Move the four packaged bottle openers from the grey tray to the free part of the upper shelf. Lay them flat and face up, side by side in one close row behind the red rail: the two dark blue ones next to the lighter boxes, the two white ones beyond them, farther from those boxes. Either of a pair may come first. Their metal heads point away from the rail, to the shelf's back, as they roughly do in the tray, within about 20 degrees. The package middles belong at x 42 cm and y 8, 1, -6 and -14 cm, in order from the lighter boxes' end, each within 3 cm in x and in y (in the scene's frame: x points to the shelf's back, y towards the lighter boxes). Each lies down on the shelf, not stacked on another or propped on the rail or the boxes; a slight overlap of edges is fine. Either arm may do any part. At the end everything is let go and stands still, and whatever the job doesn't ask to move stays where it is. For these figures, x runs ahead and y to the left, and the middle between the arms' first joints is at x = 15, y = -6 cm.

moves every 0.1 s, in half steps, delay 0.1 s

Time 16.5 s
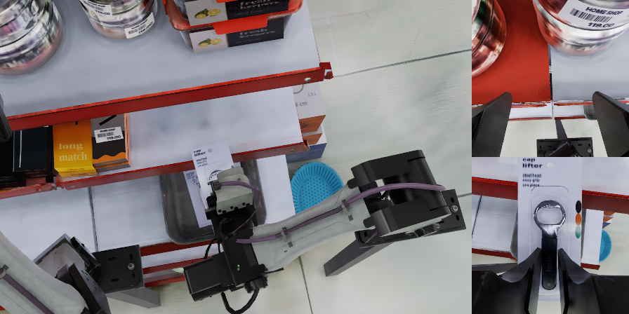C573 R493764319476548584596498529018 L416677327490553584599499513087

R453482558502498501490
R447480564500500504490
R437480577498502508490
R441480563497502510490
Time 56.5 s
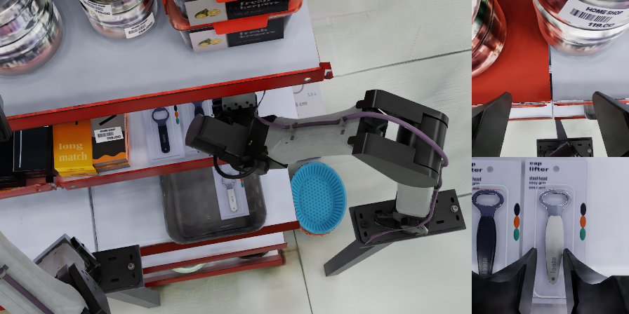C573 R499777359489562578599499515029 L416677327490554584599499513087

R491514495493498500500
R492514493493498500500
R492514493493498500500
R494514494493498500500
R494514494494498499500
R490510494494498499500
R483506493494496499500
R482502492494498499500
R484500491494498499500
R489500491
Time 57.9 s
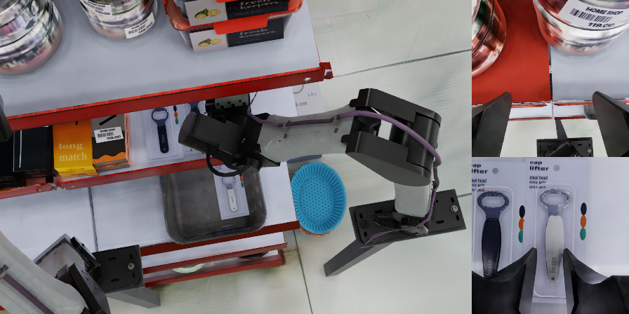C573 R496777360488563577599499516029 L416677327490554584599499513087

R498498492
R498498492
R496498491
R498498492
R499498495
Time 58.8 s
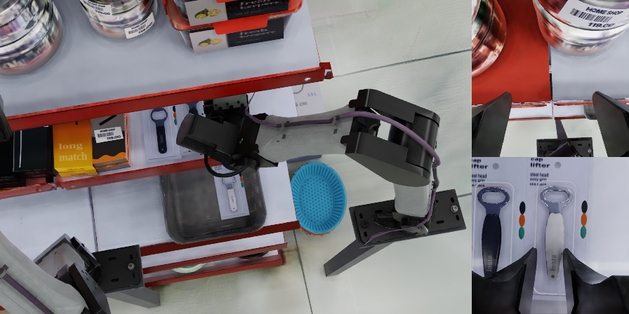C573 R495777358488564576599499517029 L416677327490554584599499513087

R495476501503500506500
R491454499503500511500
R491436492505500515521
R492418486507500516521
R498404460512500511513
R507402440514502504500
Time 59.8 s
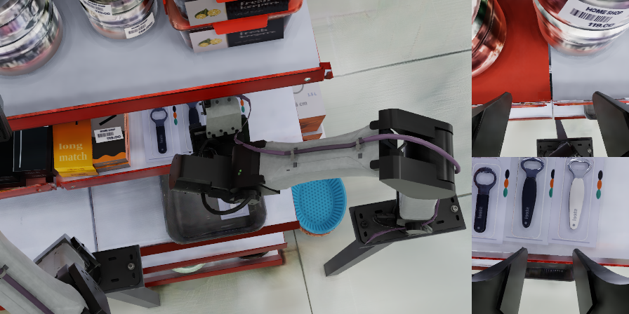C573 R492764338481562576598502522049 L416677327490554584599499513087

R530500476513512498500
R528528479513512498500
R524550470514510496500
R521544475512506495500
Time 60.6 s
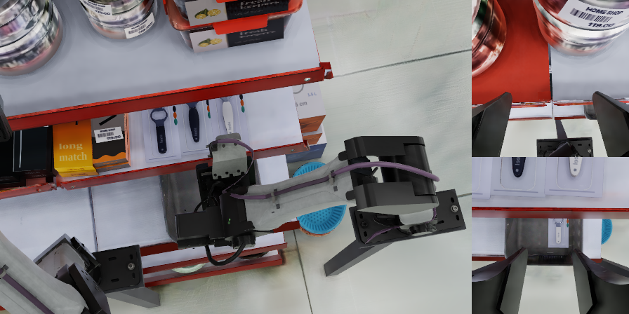C573 R495775327486561578598500518049 L416677327490554584599499513087

R509566501510502503500
R504566505510502506500
R507580504509502505500
R509568508510500503500
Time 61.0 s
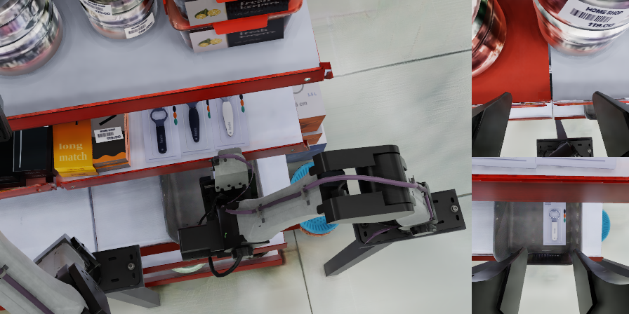C573 R496788324487561578598498518049 L416677327490554584599499513087

R508566507509500505500
R502568504509500508500
R503582502510500506500
R509562505510500503500
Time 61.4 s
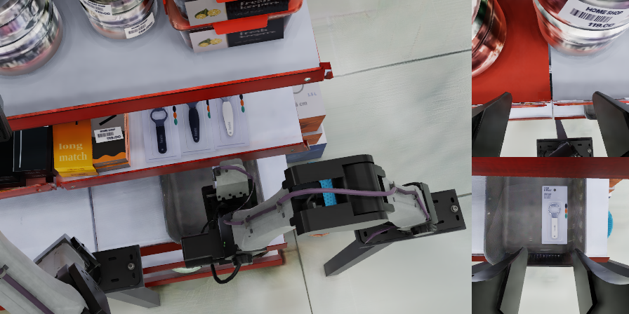C573 R497802323487561578598497518049 L416677327490554584599499513087

R508558507509500505500
R502560508509502508500
R506578506510500506500
R505560507510500503500
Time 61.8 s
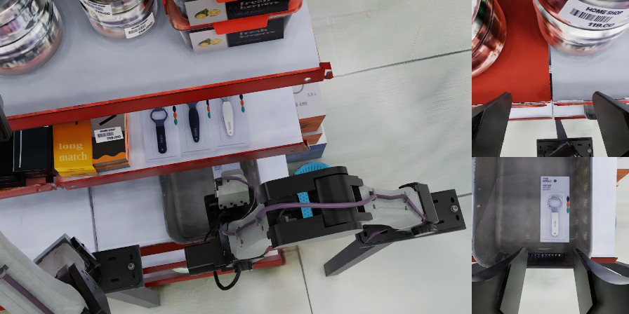C573 R498812322487560579598497518049 L416677327490554584599499513087

R494554510509500508500
R480554514507500511500
R483566518508500509500
R495554520509500505500
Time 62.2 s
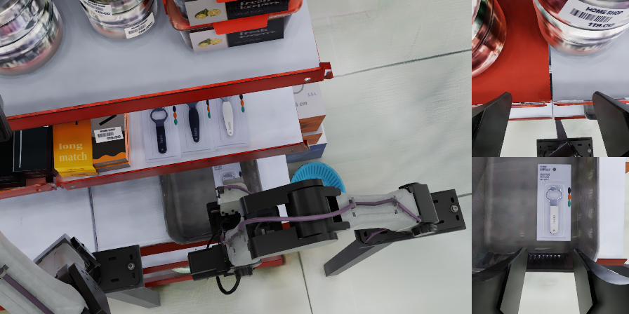C573 R498826321487560579598498518049 L416677327490554584599499513087

R496542530507500504500
R490530533507498504500
R490528538507498504500
R495526541506498501500
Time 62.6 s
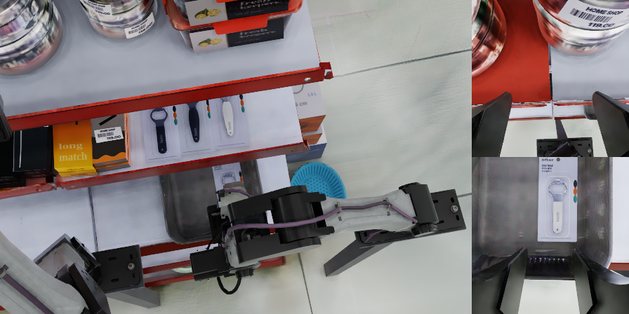C573 R497832322485560578598499519049 L416677327490554584599499513087

R499520538507498500500
R499516534507498500500
R501514531505500499500
R504514530505500499500
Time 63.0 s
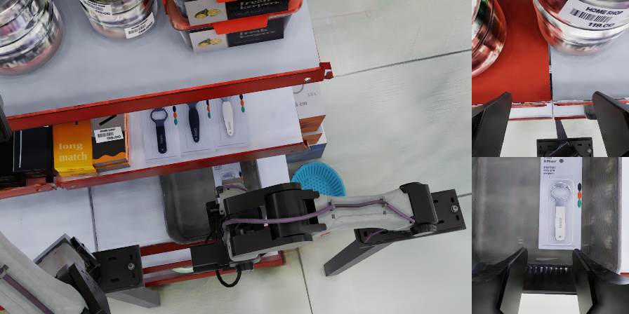C573 R496836325484560578598500520049 L416677327490554584599499513087

R504514530506500497500
R506516529506500497500
R508510526506500497500
R509504524
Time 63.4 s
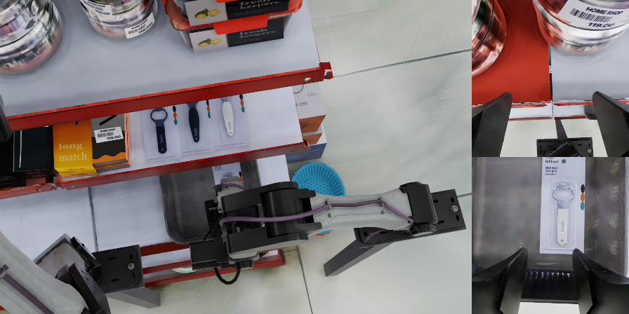C573 R495839326484560578598500520049 L416677327490554584599499513087

R509500521
R510500522506502497500
R510500522505502496500
R512500523505502496500
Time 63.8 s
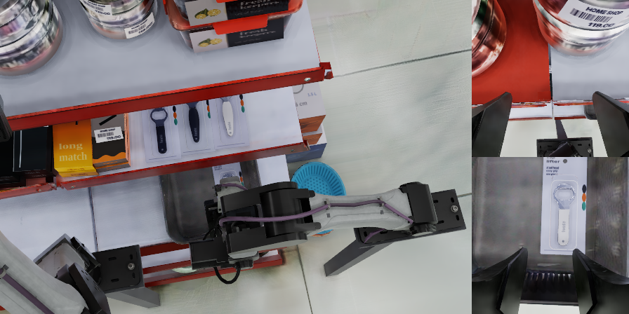C573 R495839326484560578598501520049 L416677327490554584599499513087

R511500520505502496500
R511500513
R510498506
R509498505
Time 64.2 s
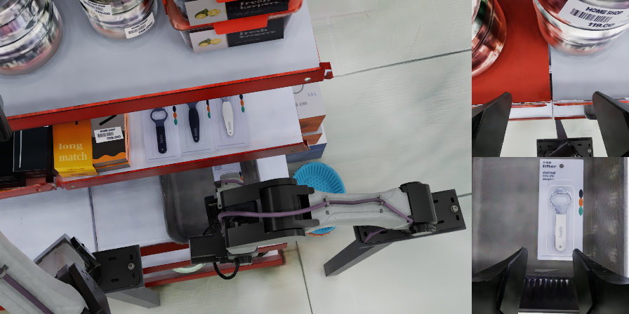C573 R495839328485560579598499519049 L416677327490554584599499513087

R507498504
R505498503
hold
hold
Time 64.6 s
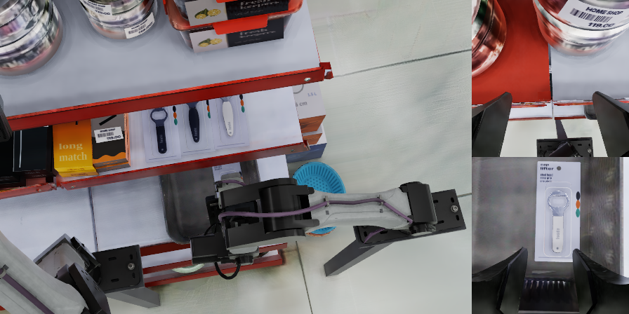C573 R496839329485559579598498519049 L416677327490554584599499513087

hold
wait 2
R505518507497500501500
R512538519495500497500
R510556531491500499500
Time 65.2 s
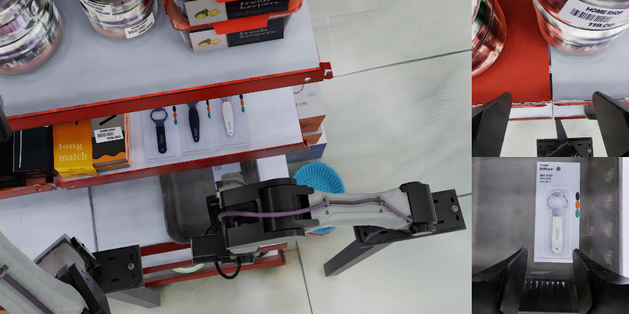C573 R497840330485559580598498519049 L416677327490554584599499513087

R502562536486500501500
R476554534480498507500
R451544529478496510500
R445528512481494512500
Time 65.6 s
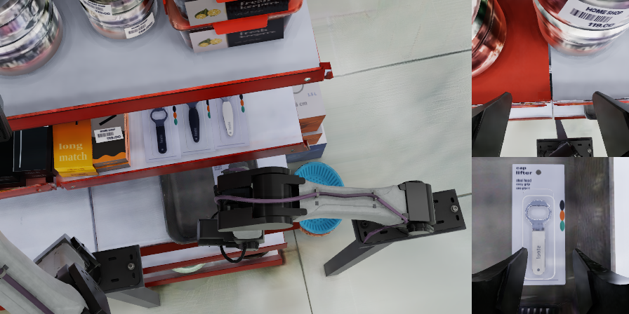C573 R501848338490561578599496516049 L416677327490554584599499513087

R449516496486492513500
R464508486489492507500
R474508485490494506500
R478508483491494504500
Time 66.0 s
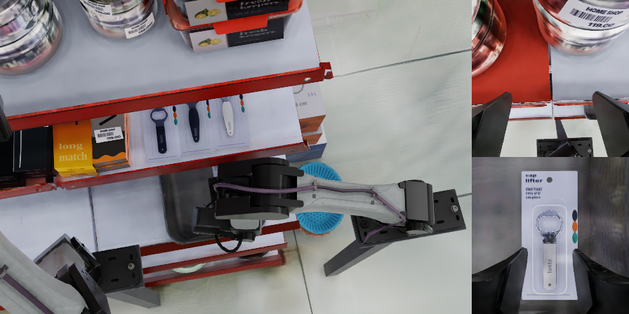C573 R497850340487564576599499517049 L416677327490554584599499513087

R477508484492496507500
R494516487492496502500
R512524491495498497500
R532532493496498491500
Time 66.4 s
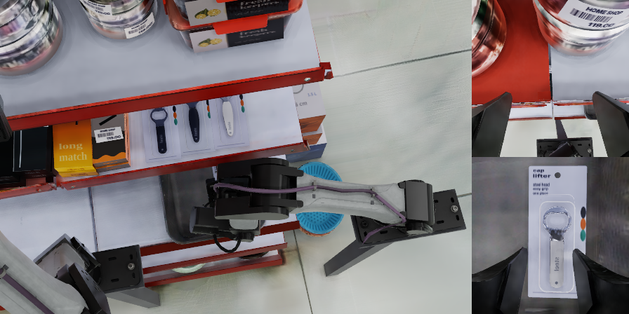C573 R496852339485566574598501519049 L416677327490554584599499513087

R542536494498500487500
R539532497500500488500
R534526497499500490500
R532524497499500490460
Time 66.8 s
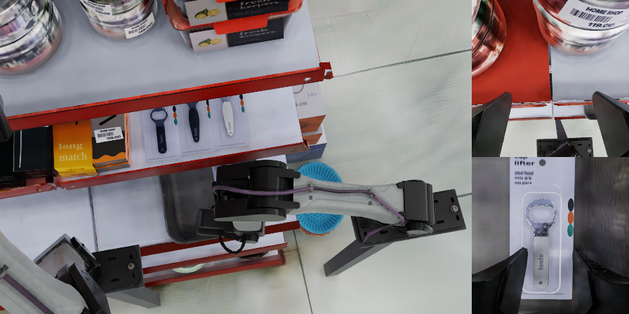C573 R499855339487567574598498519049 L416677327490554584599499513087

R533524496499500490460
R536524493495500488468
R542524492495500485484
R543526493495500485484
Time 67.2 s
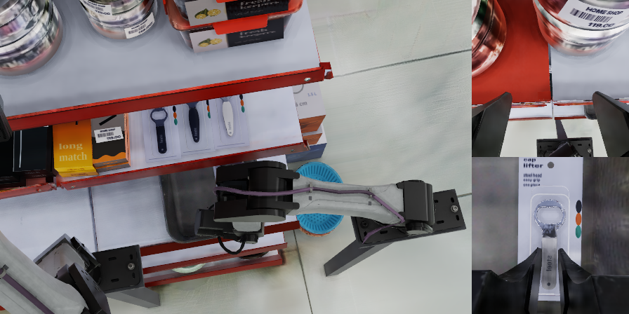C573 R498855339486565575598499519018 L416677327490554584599499513087

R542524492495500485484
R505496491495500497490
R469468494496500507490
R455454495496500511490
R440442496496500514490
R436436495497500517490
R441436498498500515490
